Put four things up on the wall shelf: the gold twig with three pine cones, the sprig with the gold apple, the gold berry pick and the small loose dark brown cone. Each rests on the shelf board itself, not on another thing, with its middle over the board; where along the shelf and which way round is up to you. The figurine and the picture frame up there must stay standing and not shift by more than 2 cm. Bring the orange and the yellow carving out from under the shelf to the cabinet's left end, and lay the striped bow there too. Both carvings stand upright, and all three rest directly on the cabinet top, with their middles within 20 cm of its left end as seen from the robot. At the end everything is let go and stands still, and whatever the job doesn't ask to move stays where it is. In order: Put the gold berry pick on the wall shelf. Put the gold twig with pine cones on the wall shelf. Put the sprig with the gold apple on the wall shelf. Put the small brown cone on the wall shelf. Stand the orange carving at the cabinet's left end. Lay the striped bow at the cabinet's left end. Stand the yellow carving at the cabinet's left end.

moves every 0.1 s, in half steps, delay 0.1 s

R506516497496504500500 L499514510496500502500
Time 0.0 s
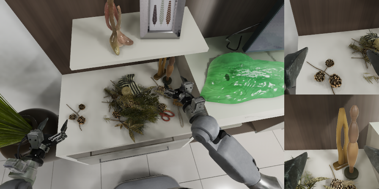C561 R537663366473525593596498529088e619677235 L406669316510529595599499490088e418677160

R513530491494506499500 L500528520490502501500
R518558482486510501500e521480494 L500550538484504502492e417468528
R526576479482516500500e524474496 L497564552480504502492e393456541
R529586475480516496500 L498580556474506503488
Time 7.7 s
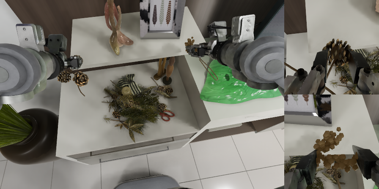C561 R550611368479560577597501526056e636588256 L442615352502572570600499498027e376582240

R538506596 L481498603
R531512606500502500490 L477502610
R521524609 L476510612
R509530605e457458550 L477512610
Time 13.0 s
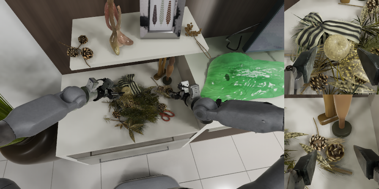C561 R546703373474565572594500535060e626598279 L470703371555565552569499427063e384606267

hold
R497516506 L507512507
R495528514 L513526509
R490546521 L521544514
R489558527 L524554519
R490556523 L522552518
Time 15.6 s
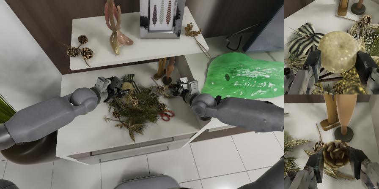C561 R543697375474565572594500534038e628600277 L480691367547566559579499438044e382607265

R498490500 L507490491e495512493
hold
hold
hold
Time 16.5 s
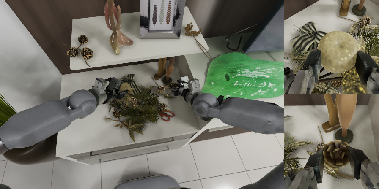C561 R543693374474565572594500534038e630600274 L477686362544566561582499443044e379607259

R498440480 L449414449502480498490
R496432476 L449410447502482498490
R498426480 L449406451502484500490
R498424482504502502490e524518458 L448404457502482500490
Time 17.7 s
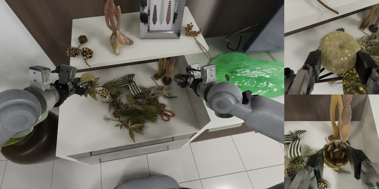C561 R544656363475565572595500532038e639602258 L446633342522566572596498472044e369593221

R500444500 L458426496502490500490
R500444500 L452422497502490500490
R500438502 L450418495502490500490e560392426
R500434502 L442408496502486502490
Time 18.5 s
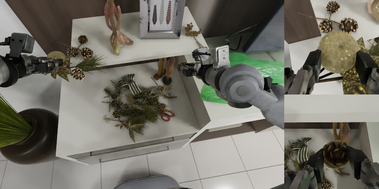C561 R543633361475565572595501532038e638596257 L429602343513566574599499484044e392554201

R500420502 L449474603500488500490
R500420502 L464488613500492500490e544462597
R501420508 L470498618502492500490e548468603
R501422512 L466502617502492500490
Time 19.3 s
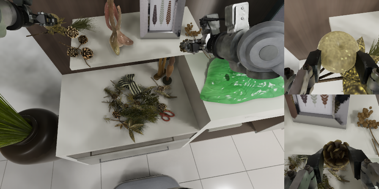C561 R541606367474564573594501533038e629573253 L418599385504566575600499495044e409545237

R495514570 L529510612
R492520563 L533512608
R493530548e470474523 L529528585502498500490
R496536536e474474515 L523540567
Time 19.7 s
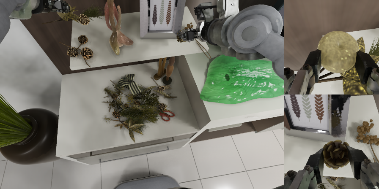C561 R539607379475564573595501532038e624567259 L424602406504566575600499496044e417549257

R504538522 L512548539
R505534515 L508548525e485530527
R501532506 L505542513e476526516
R500528502e490486499 L509544507
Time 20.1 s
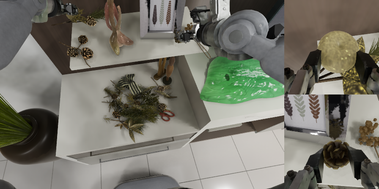C561 R539613383475564573595500532038e621564261 L426612413502565576600500497044e418555265

R500518502500502500523e488484497 L508524503500500500524
R504506500500502498523 L502510500500500500524
R502500500500500498520 L502498502500500500521
R502502500500500500508 L502498502500500500508
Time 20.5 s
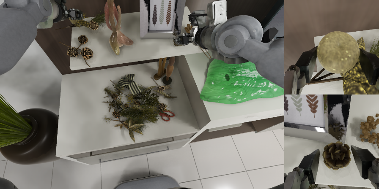C561 R539616383476564573595500531055e620563260 L427616414503565576600499497062e417557266

hold
hold
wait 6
R501492494 L499484486
R503486490 L499468472
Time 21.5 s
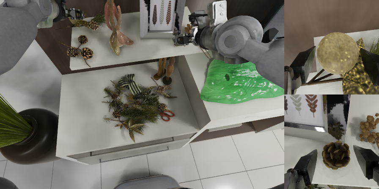C561 R539616383476564573595500531059e620563260 L427616414503565576600499497066e417556265

R506474481 L499444450
R509466473e497478466 L501434434
R509458467e497474455 L519448413504506500500
R514454463 L536468401506510499500e449474404
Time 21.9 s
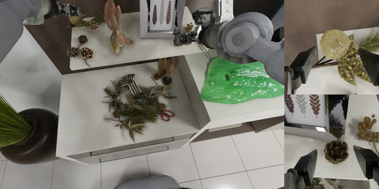C561 R540611379475564573595501531059e621562255 L428605404503565576600499497066e414551256

R514456457502502498500 L550494388504514498500e444486402
R513456453506502501500 L562498388504516498500
R509492453510502501500 L562500388506516501500
R508524457514504503500e531526457 L560500387506514501500
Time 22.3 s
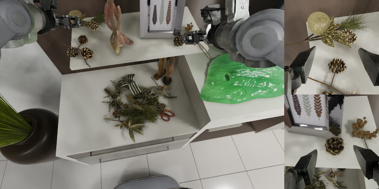C561 R543603371477561575595500530059e623561247 L437602384510561579599498489066e404547237

R503560470512504503500e527528475 L558500387506514501500
R502570482510504501500 L558500387506516501500e452524415
R501580490508502503500 L557512391506514501500e452532423
R499582494508502503500 L565522394504512498500
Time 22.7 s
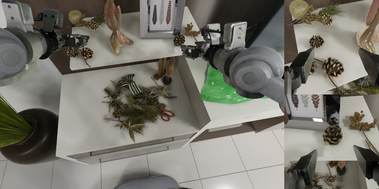C561 R544612367478553582596499527059e629567244 L447601363518557580598499480066e397549220

R499584494506502503500 L571556417502508500500
R497584494506502501500 L566580440
R498584496506504503500 L558610468498498502505
R499588494506504503500e512544535 L549618489496494502505e501504570
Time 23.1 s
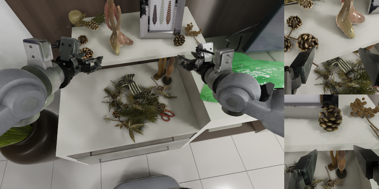C561 R544625367479545587597499524059e632574247 L459611350520554582597498477067e393552215

R501588494506502503500e512544537 L547626497494492501506e502510597
R497588494506502503500 L550620501494494501500
R500588496506504501500 L550622501494494501500
R501590494504504500500e491522551 L544620502494492501500e528520619
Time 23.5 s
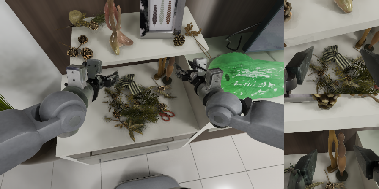C561 R544638368480537591598499522059e633580254 L468633351515556582599499483073e397552232

R500590498504504500500e488526557 L542622502492492501500e525538627
R500588504506504503500 L548620503494492499500
R501588510506502503500 L545616509494490501506
R504588517506504501500 L541616514494486501506e555562626
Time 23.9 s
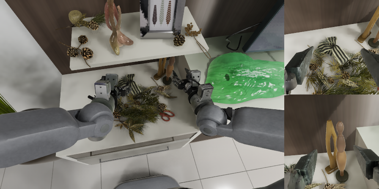C561 R544652369482530594598499520059e629584266 L476656352509558581600499490074e405557256

R505582527506506501500 L538610526494482499506e551586626
R501578532506504501500e473554570 L541614528492480497500
R503566545508502501500e484568555 L538608538494476499500
R509558551508504503500 L534606544494474499500e559620594
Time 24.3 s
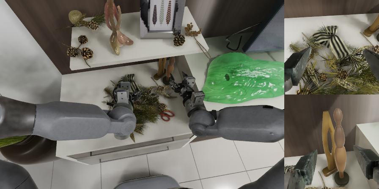C561 R544665375483523596598499517059e623589280 L483678357498561579600499504080e418572279

R509544551506504501500 L531600549494472499500e544640583
R503534547506504499500e493556525 L529604549492468497500
R502522536e509558507 L528578541496476498500
R508520525502504502500 L515554534498482498500e529582527
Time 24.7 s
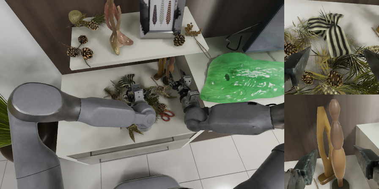C561 R545671384485518597599499515059e620598287 L490698365483565574597499523080e430593294

R503510512 L502524518498490500500e503554512
R500506504e502512500 L502512504
Re504510496 L498498504
hold
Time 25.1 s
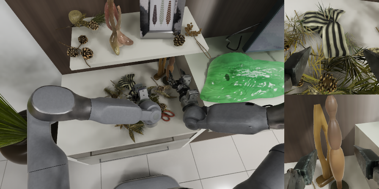C561 R545673386486517598599500514059e621603287 L491703368479566573596499528080e433602297

hold
hold
hold
hold
hold
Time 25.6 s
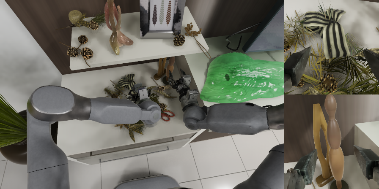C561 R545673386486517598599500514059e621604287 L491703369479566572596499529080e433603297

hold
R498504520 L499512508
R496508538 L498526516500502500500
R492510557e491528513 L495544526500504500500
R491510565e490536515 L493556529500506500500e484568502
R495512564 L489554529e480574500
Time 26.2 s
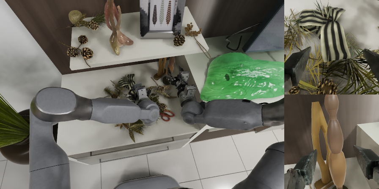C561 R544675394486517597599499515059e619606290 L491709373481565573596499526080e433607298

R494510560 L490552521
R491508549 L498534520
R494506544e491528509 L498526518
R496506524500500500460e502526500 L499516510502500502460e492534497
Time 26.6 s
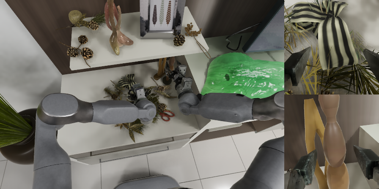C561 R543677405486517597599499514059e616610293 L489717377481566573597498526080e431617298

R501502508500500502460 L500508502500500502460e490526497
R500502500500500500460 L502506496498500498460
R502500500500500500467 L500500500500500498460
R500500500500500500467 L500502498500500500460
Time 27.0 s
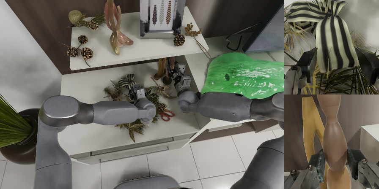C561 R543677407486517597599500514034e616612293 L489718378481565573597499526057e430620298

R498500500500500500467 L502502496500500500460
R500488500 L502486498
R500478500 L502470498
R500454502 L498446500
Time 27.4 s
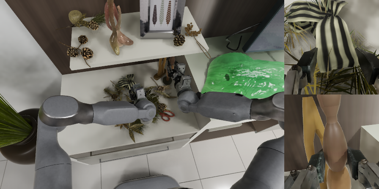C561 R543677407486518597599499514034e617612293 L489717377481566573597499526057e429620297

R498436504 L496432502e469482491
R498424504e523488476 L484422500e455480485
R498426502e525490474 L476424498
R498438502 L474438497
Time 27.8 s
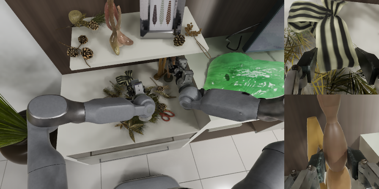C561 R543667407486519597599499514034e619609290 L486705377481566573596499526057e424616296

R498452502 L482452498
R498474500 L490476497
R500486500 L498488500
R500492500 L500496500
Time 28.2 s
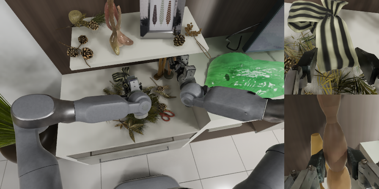C561 R543661407486518597599499514034e621608288 L483698377481565573597499526056e419611294

R500492500 L500496502
R500492502 L500496502
R500496502 L500496502
hold
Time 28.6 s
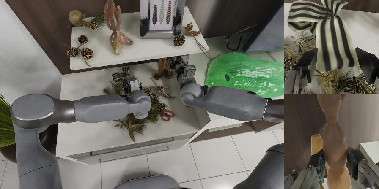C561 R543660407486518597599500514034e621608288 L483698377481565573597499526056e419611294

hold
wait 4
R501498490 L482500500500502500490
R502498480 L464500502
R504498460500496500490 L429500503500506500490
